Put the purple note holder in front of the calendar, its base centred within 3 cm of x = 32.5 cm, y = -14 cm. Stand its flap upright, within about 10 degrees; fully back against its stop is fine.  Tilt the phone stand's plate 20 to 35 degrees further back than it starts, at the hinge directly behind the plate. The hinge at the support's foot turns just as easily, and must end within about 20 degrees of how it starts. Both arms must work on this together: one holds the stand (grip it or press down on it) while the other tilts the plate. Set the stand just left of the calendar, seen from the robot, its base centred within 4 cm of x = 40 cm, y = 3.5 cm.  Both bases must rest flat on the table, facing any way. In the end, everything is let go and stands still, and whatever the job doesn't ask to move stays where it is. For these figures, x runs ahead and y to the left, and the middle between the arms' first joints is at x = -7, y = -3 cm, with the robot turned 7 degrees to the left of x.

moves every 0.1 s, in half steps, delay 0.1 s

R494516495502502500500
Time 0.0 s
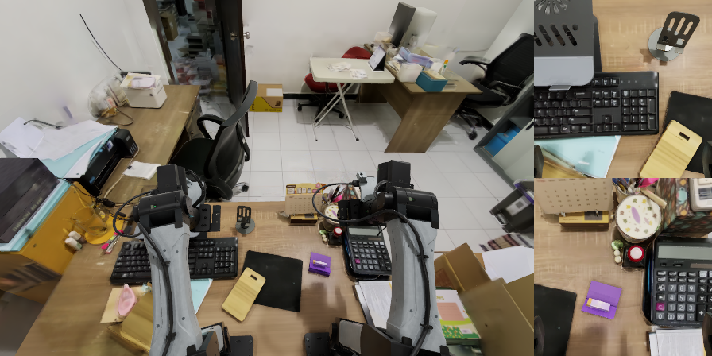C547 R566636340499587549600500501098 L453638335500589547600499503098

R491530491506506499500
R484548482512510499500
R476554476516514498500
R478546474514514499500
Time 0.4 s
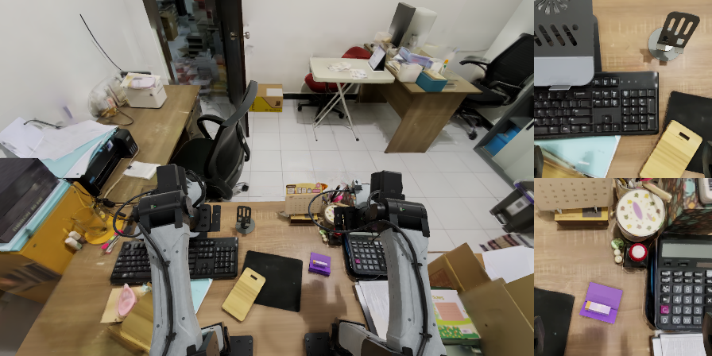C547 R565644339501586551600499500098 L453638335500589547600499503098

R480552476514518499500
R480558478516520500500
R478566474514520499500
R482566474516522500500
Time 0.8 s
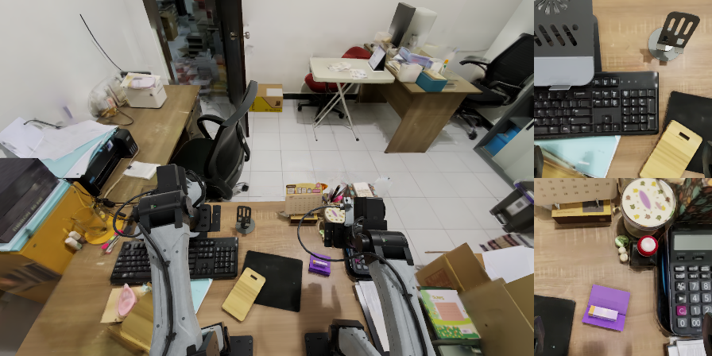C547 R559657334505581558600498495098 L453638335500589547600499503098

R484566476516524500500
R486568475516526500500
R488566477516526500500
R492566479518528500500
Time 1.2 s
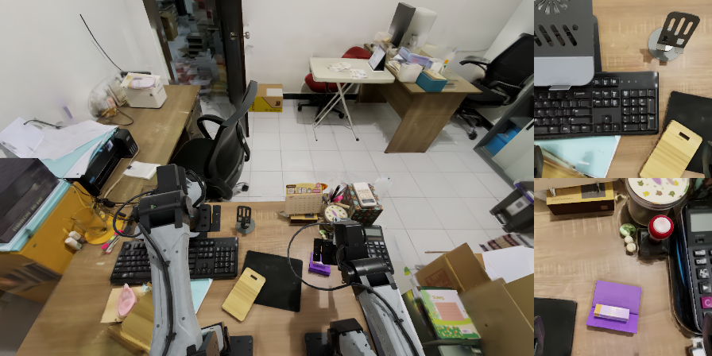C547 R555669330509578563599497489098 L453638335500589547600499503098

R494566483518528500500
R497568486518526500500
R499566490518526500500
R501562490516524502500
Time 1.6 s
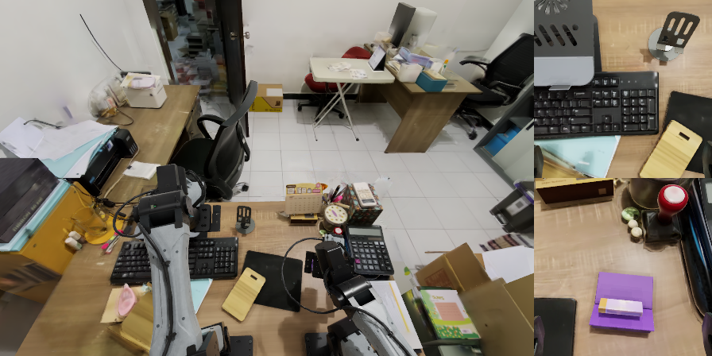C547 R551682327514572567598497482098 L453638335500589547600499503098

R505538494514520501500
R508528501512518501500
R505524507512514503500
R506528505508510501500
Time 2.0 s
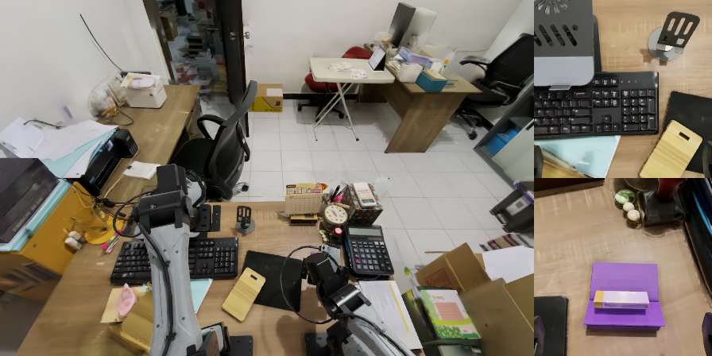C547 R551691325519569570597498476098 L453638335500589546600499503098

R504528502504506500500
R502522502504504500500
R500518502504504500500
R500516502504504500500
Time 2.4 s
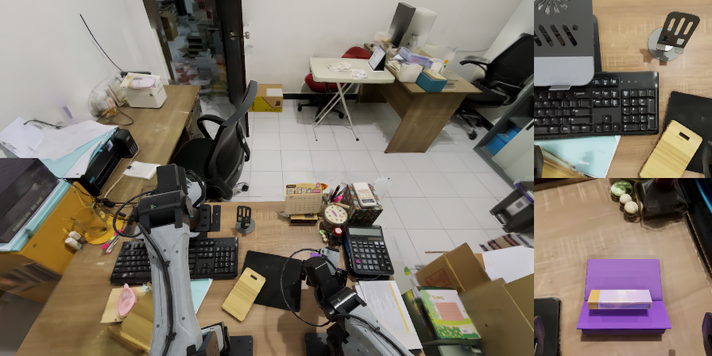C547 R552696326520568570596499474098 L453638335500589546600499503098

R500514502504504500500
R502512502504504500500
R500512502
R500506504
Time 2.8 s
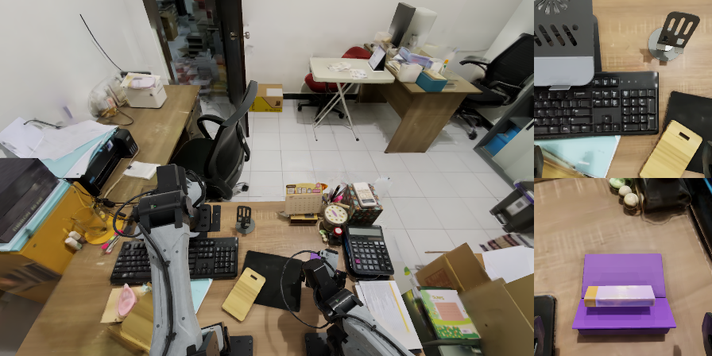C547 R552699325520568571596499473098 L453638335500589546600499503098

hold
R500496504
R500496504
R500496504
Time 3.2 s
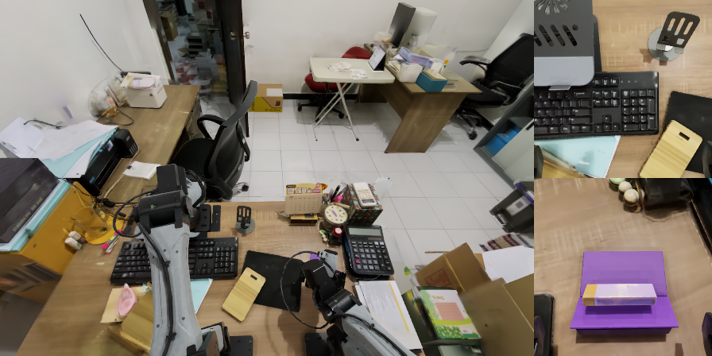C547 R551700326521568570596499473098 L453638335500589546600499503098

hold
hold
hold
R500502500
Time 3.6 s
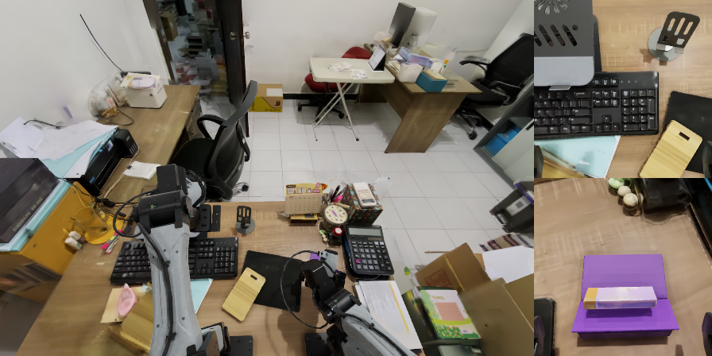C547 R552700326521567571596499472098 L453638335500589546600499503098

R500506500
R502514502
R502520502
R506524503
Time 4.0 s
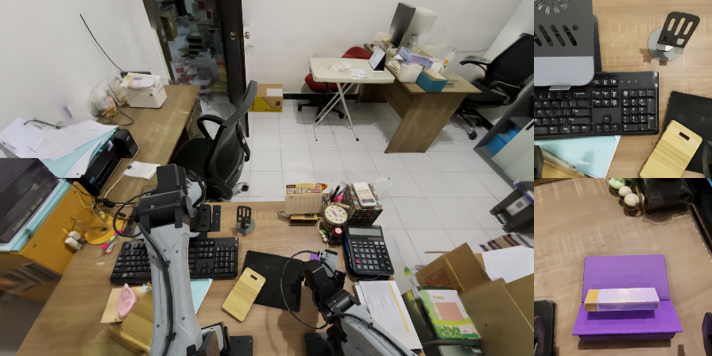C547 R551701327521566572596501472098 L453638335500589546600499503098

R506526505
R505524507
R505526507496496498500
R503522506496494498500
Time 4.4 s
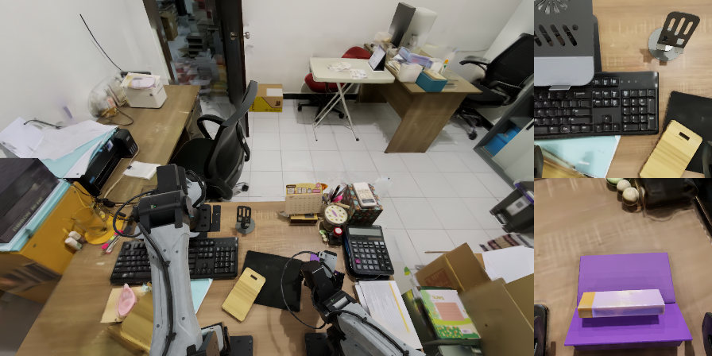C547 R552704328522565573595501470098 L453638335500589546600499503098

R503520506494494497500
R502516504494494497500
R500512504494494497500
R498508502496494498500
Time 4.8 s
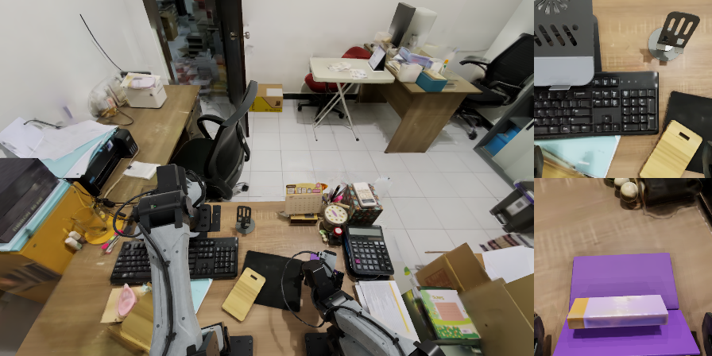C547 R553707329522566572596500470098 L453638335500589546600499503098

R498504502
hold
hold
R500502500498496500460
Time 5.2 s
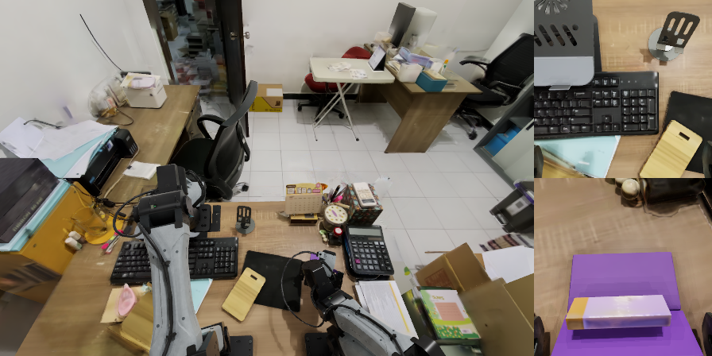C547 R553707329522566572596499471098 L453638335500589546600499503098

R500500500498496500460
R498500500498498502460
R498502500498498500460
R498502498498498500460
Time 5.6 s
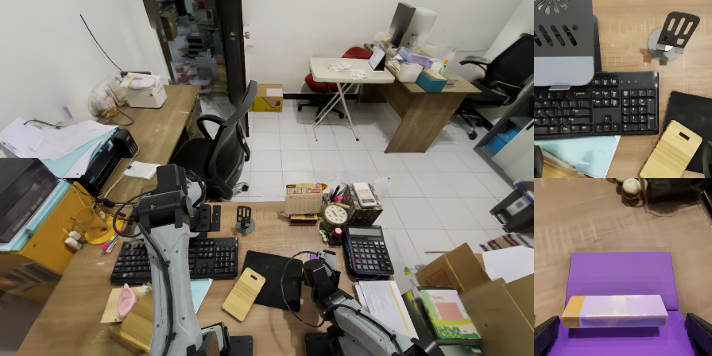C547 R553708329522566572596499472076 L453638335500589546600499503098

R498500500500498502460
R498500500494498501490
R498502498488496503490
R498498502479492506490
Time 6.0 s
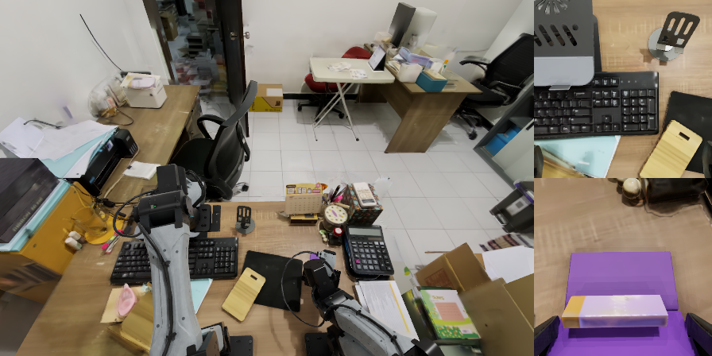C547 R553708329521567571596499472076 L453638335500589546600499503098

R498498504473488507490
R495498506467484509490
R491498505461480510490
R489498507459476510490
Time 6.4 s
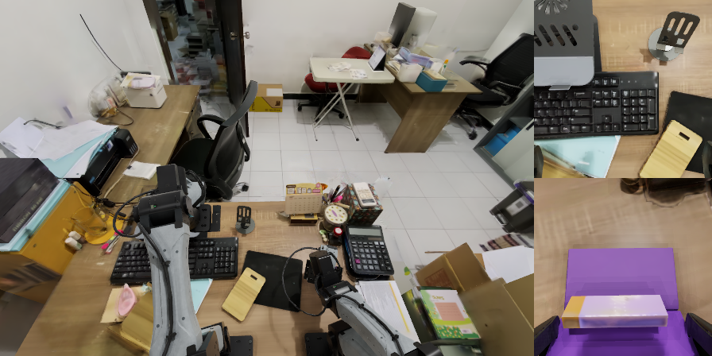C547 R554707329516579560597499475076 L453638335500589546600499503098

R487498507457474510490
R487500507457474508490
R485500507457474508490
R487500507457474508490
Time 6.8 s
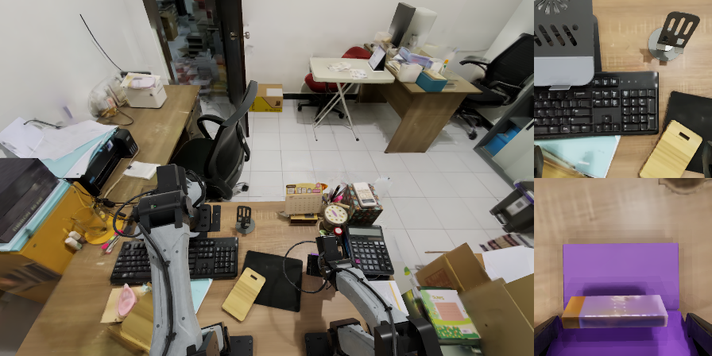C547 R554707329509592539599497484076 L453638335500589546600499503098

R489504505457474508490
R490506503457474506490
R490506503455474504490
R492506503456476502490
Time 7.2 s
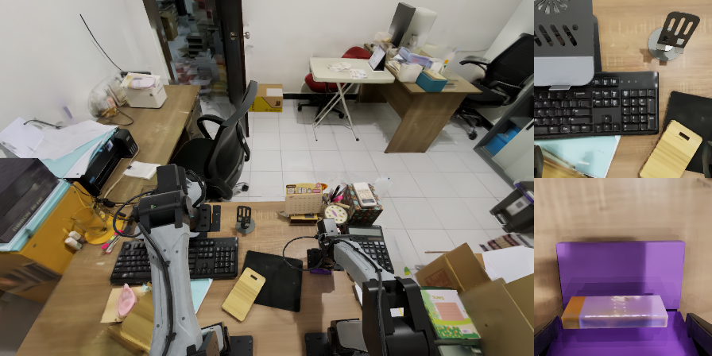C547 R553707330502599511600498497076 L453638335500589546600499503098

R495506506458476500490
R497506508458478498490
R497508508458478498490
R499508512466482497490
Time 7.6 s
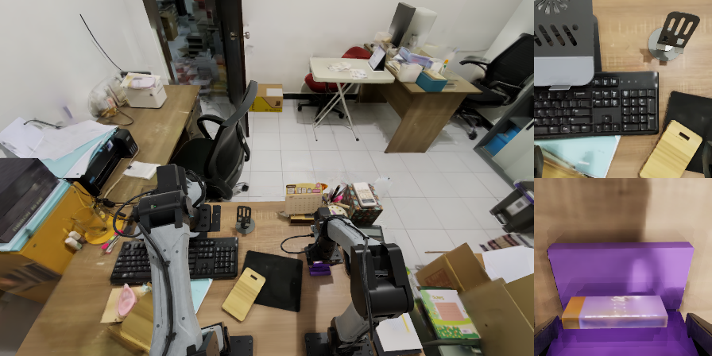C547 R553707329502599487600499506076 L453638335500589546600499503098

R501506512472484495490
R501506512480486494490
R501506514486488495490
R499506512494490495490
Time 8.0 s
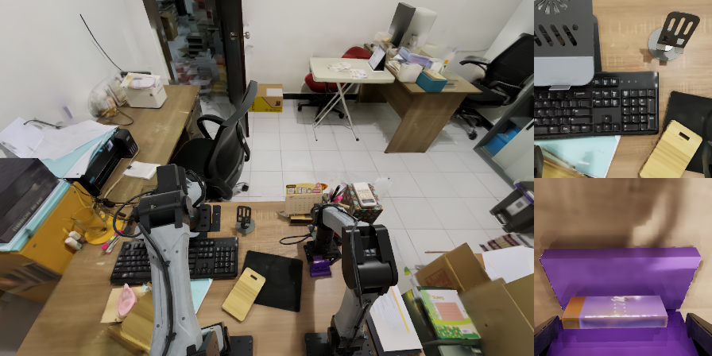C547 R553708329504595469599500513076 L453638335500589546600499503098

R499506514498492498490
R499502512500494498490
R499496514500494498490
R499488514502494496490
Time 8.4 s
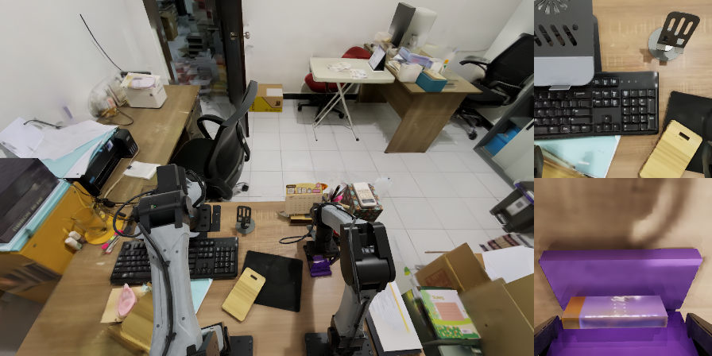C547 R553708329504595468599500514076 L453638335500589546600499503098

R498478516502494496490
R496472524504486496490
R493468531506478497490
R490470537506466497490
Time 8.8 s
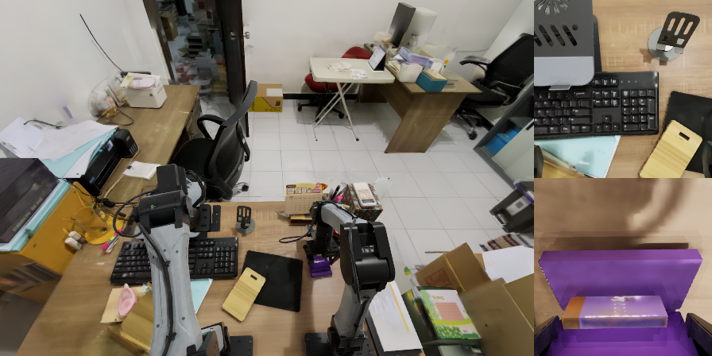C547 R552705329505594466599501517076 L453638335500589546600499503098

R490474539506458497490
R495484534506466497490
R500492522504478496490
R502494516503488494490
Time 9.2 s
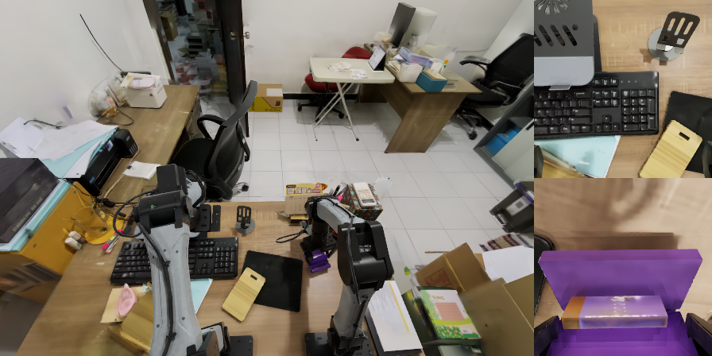C547 R551702332509595469595502532076 L453638335500589546600499503098

R502494516503494494490
R500494516505496494490
R500494516505496494490
R501496514504496496490
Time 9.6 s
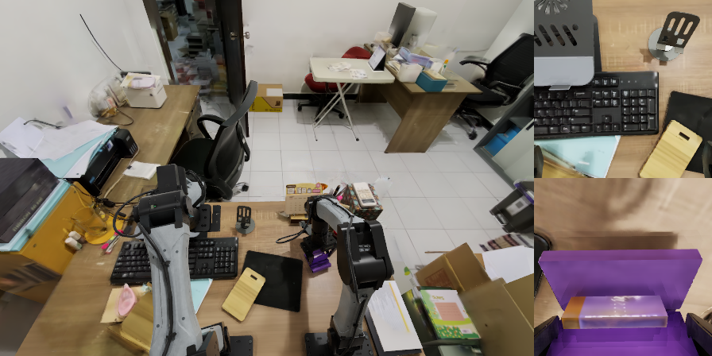C547 R551702333511594469594501535076 L453638335500589546600499503098

R501498508
hold
hold
hold
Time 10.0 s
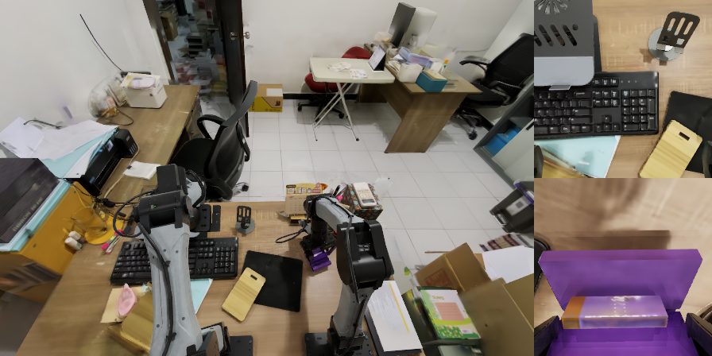C547 R551701334512595470593499536076 L453638335500589546600499503098

hold
R497500506500496500490
R497500508500490500490
R495498514500480500490
R494498516500472500490
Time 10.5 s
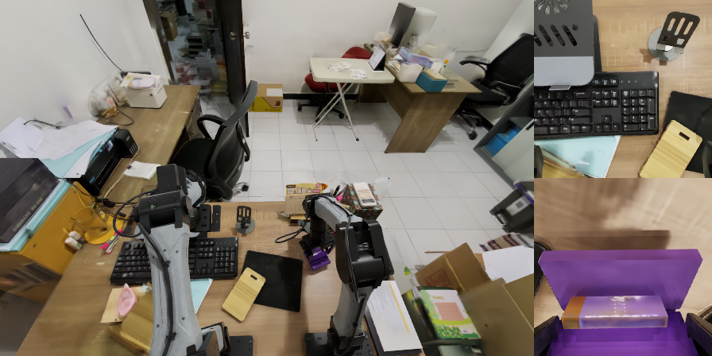C547 R551701335513595471592499539076 L453638335500589546600499503098

R494498521500462500490
R496498524498456500490
R495496526498452500490
R495496528498450500490
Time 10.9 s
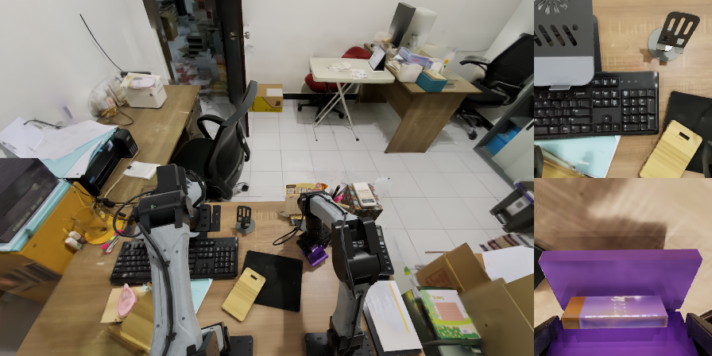C547 R549701339518595475583499555076 L453638335500589546600499503098

R495496528498448500490
R495496528498446500490
R495496528498446500490
R495496530498446500490
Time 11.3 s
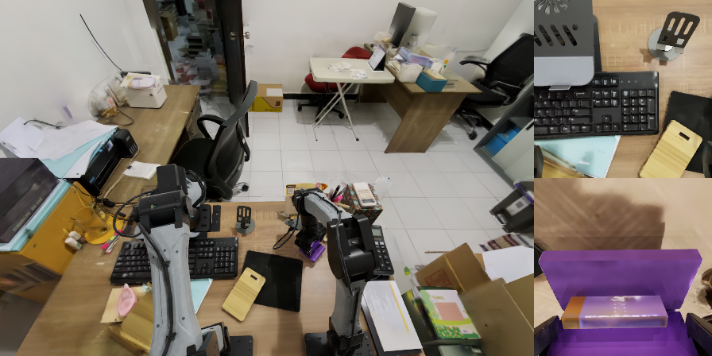C547 R548701344524595479566500575076 L453638335500589546600499503098

R495498530498448500490
R495500532500450500490
R497502532500452498490
R499502530498454498490
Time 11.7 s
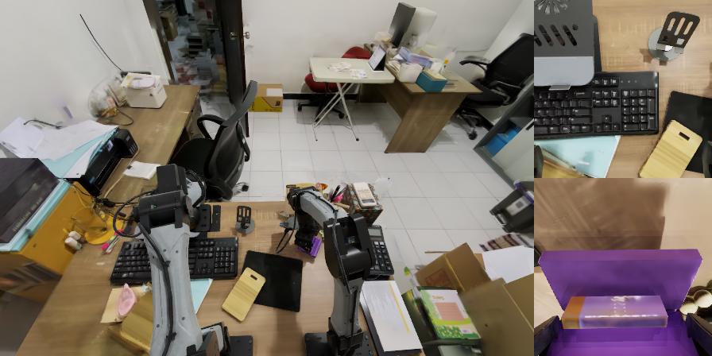C547 R546700349528595487542500591076 L453638335500589546600499503098

R503504530498456498490
R503506530498458500490
R505506529498462500490
R503506526498464500490
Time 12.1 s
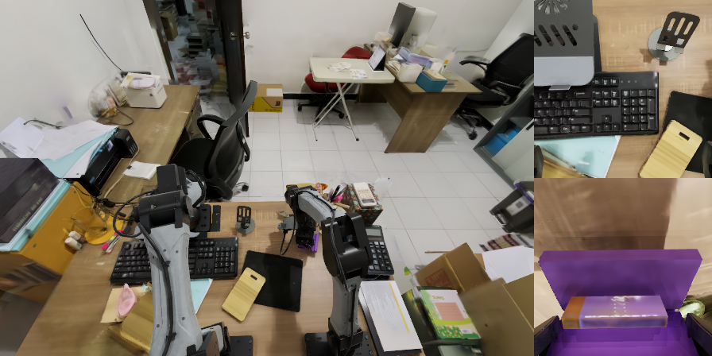C547 R546701353530595492524500597076 L453638335500589546600499503098

R506506523498468498490
R506506523500472498490
R506512521500476498490
R506516519500480500490
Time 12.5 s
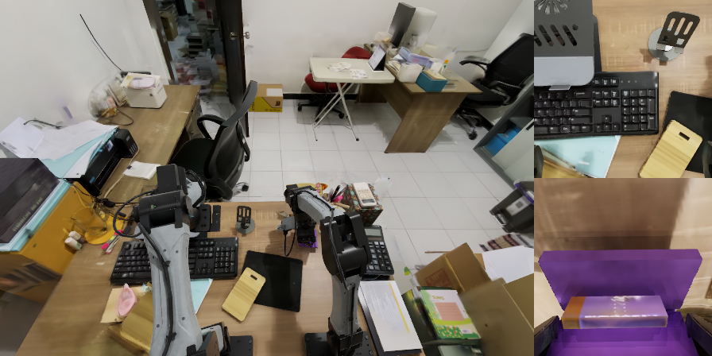C547 R546702357531595497509500600076 L453638335500589546600499503098

R507514511498486500490
R510516505496492498490
R512518505
R511520507
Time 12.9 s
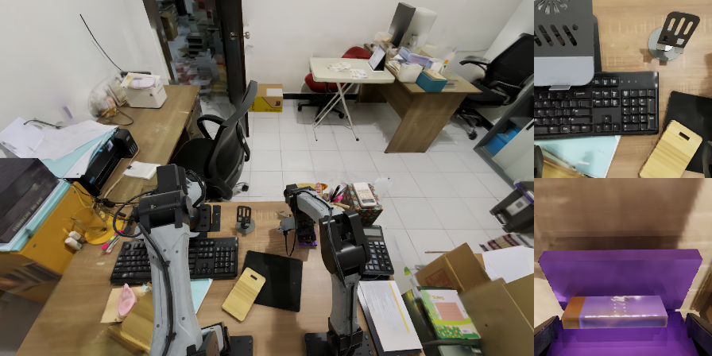C547 R546704359531595499501500600076 L453638335500589546600499503098

R511516507
R510514505
R510514505
R510512503
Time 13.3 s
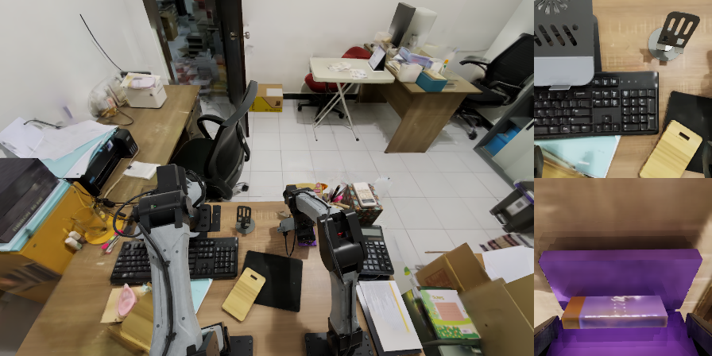C547 R545707360532595499500501600076 L453638335500589546600499503098

R510508501
R510506499
R510504499
R510504499
R510504499
R508504499
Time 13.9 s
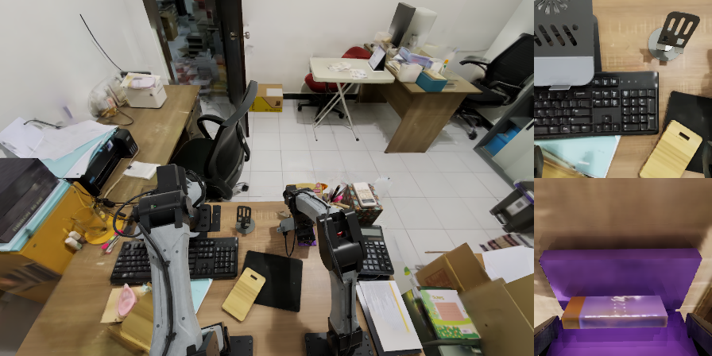C547 R546707361532595500500500600076 L453638335500589546600499503098

R506504497
R504504496
R502504496
R502504496
R500504496
R502504496
R500504496
R500504496
R500504496
R500504496
R500504496
R500504496498500500520
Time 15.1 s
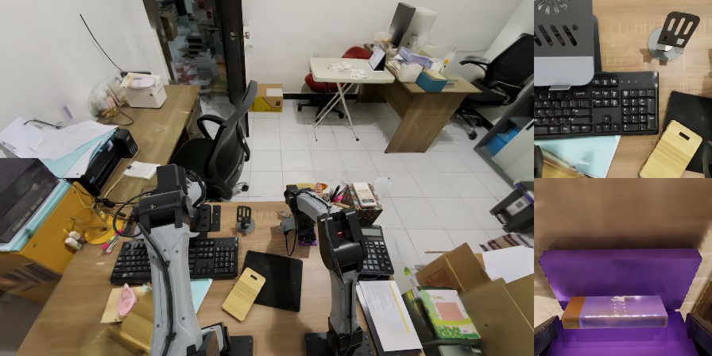C547 R546708361532595500500500600076 L453638335500589546600499503098

R500504496498500502520
R500504496498500502517
hold
R498494504
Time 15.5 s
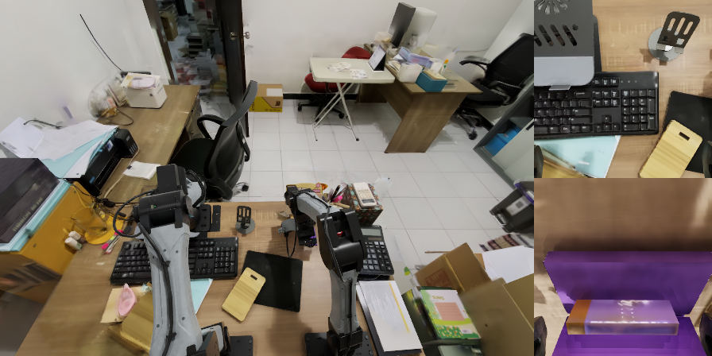C547 R547709360532595498501502600095 L453638335500589546600499503098

R496494504
R495490506
R495486508
R493476509
R491466511
R484450515506500503500 L505506509502502500500
R480438516508500503500 L511514515504502500500
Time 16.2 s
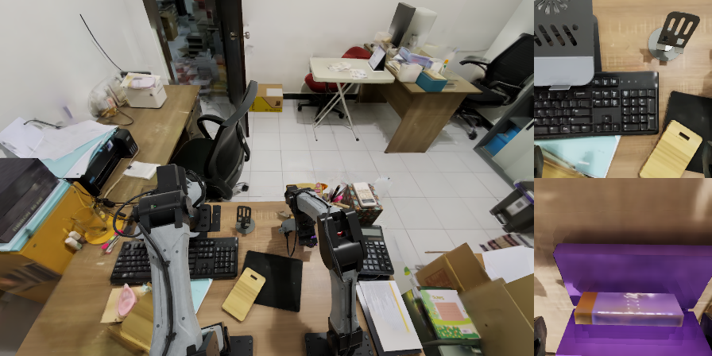C547 R547706359533594496500504600095 L453638336500588547600499503098

R472430519515498508500 L523526528508506499500
R462424522523496512500 L533532535510508499500
R452434521530494517492 L540538540512508497500
R447444523536492522492 L544540545512508497500
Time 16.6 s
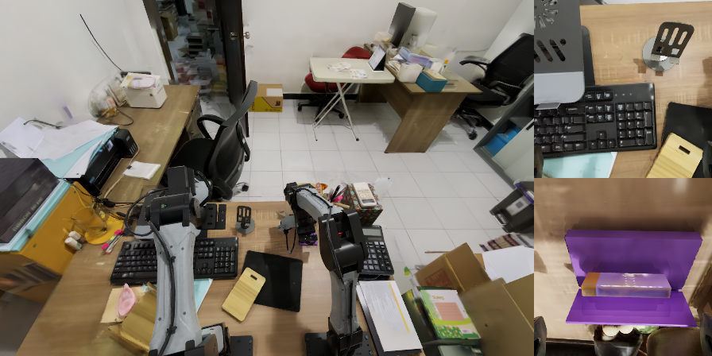C547 R545701361530595501499500600092 L457644343502586551600499498098

R459460512528494519500 L535532532510506497500
R460478496522492518493 L535532532510506499500
R456484500526490521493 L538534540512508499500
R458480496522490518500 L535530534510506499500
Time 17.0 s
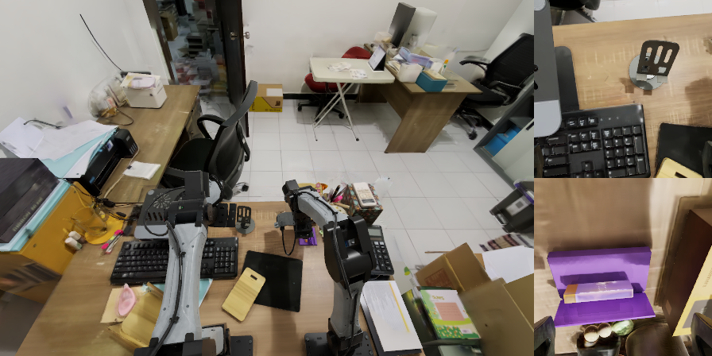C547 R540699364523596515497485599083 L463650350506583556600498493098

R454476497524488520492 L535536534510506499500
R452478501530488523493 L536542544512506499500
R456480498524488520500 L531540535506506499500
R454478495524488522493 L531548535504506498500
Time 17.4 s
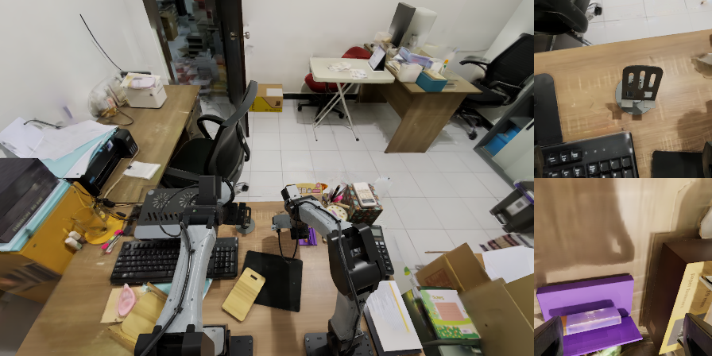C547 R534700365511595531494470595075 L470656358511577563599497486098

R448480501530486525493 L532552543506506499500
R456480496522488520500 L527544531504506500500
R452480493524488520493 L523550526500504500500
R448480501530486525493 L523548532504504500500
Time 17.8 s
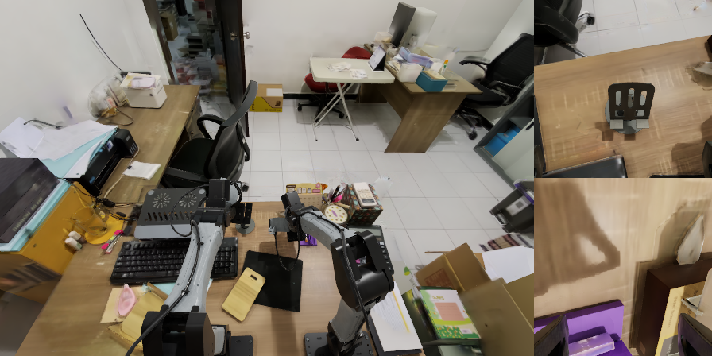C547 R528700367500590544494456590065 L474662364513574566598498483098

R442480498533484527489 L523554532
R442482496531484527492 L518558524498502500500
R455482491522488520500 L509540515
R457484492520488520493 L505530511
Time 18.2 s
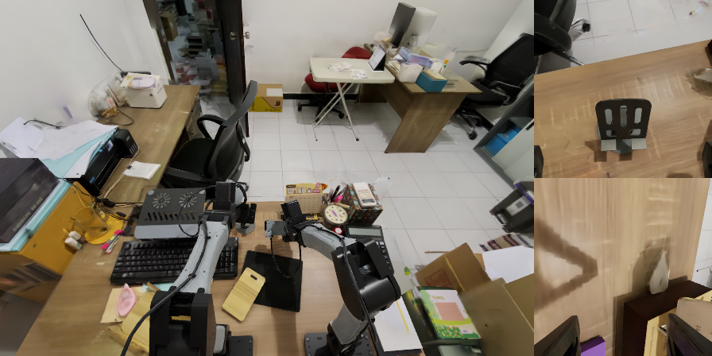C547 R522700368488580558494441581054 L477669369515572567598498480098

R456478498522488520493 L505526511
R456478496522488520500 L507526511
R467480493515490516500 L506524505
R471480493513492513493 L504518502
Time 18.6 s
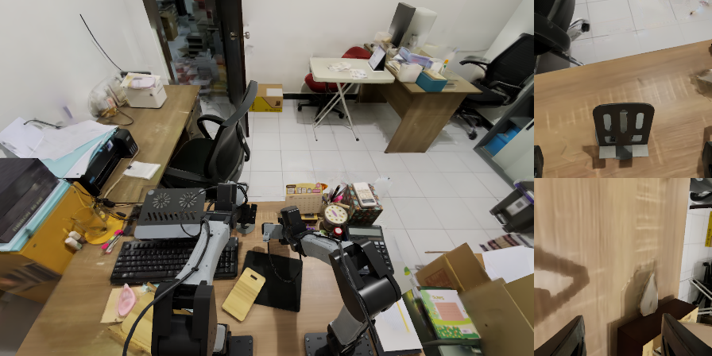C547 R517701369479572566496432573048 L478672371515572567598497480098

R468476497515492516493 L504514504
R466478497517492516500 L504514504
R466482495515492516500 L504516504
R468488495513492515500 L502516502
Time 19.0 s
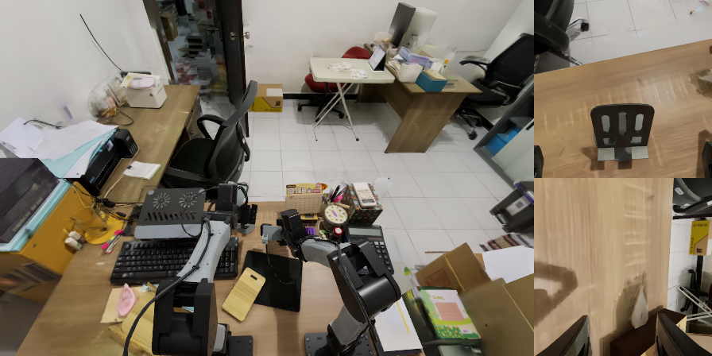C547 R514699369473565571498426567041 L478673371516572567598497480098

R473492493509494511500 L502514502
R479498492501494508500 L502512502
R483502490497496506500 L502510502
R487500493497496506500 L502510502
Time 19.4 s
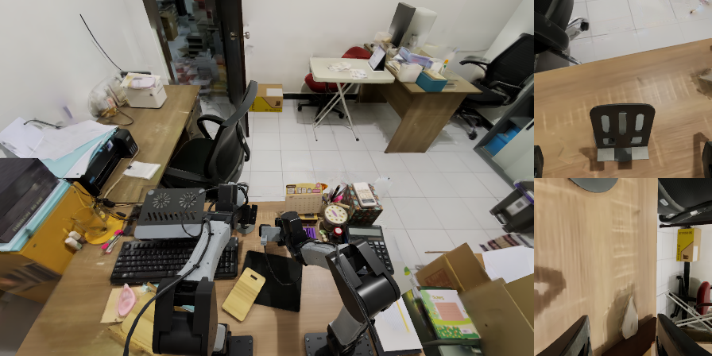C547 R512698370469560574499422563041 L478674371516572567598497480098

R487500493 L502508502
R489500493 L502508500
R490500495 L500506500
R492498495
